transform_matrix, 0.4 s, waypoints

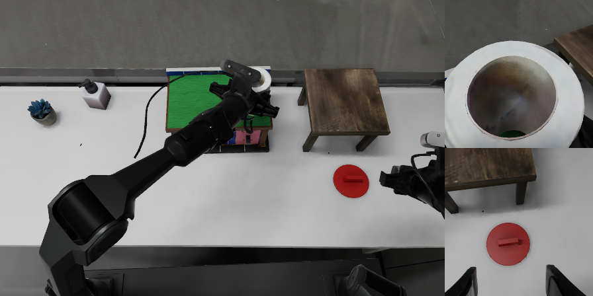R 202 -358 283, 59 -10 -80, -17 -99 0, 44. L 438 -79 233, 74 -43 -52, -48 -87 3, 56. Camera 3 5 849, 42 -1 -91, -2 -100 0
right matrix: 0.788 -0.166 0.593 0.202 -0.131 -0.986 -0.103 -0.358 0.601 0.004 -0.799 0.283; gripper: 0.044
left matrix: 0.471 -0.485 0.737 0.438 -0.227 -0.874 -0.429 -0.079 0.853 0.034 -0.521 0.233; gripper: 0.056

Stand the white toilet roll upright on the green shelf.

right matrix: 0.789 -0.166 0.591 0.202 -0.130 -0.986 -0.104 -0.358 0.600 0.005 -0.800 0.283; gripper: 0.045
left matrix: 0.437 -0.490 0.755 0.448 -0.244 -0.872 -0.425 -0.079 0.866 0.002 -0.500 0.231; gripper: 0.015
